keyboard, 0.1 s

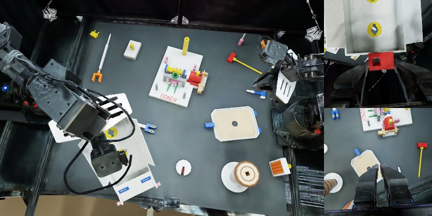R 285 591 313, -49 84 22, 42 0 91, 3. L -149 493 185, -15 93 32, -91 -1 -41, 45. Camera 802, 1 93 38, 100 -1 0

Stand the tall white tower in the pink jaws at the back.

R> x1 L> d6 r2 w3 e3 x45
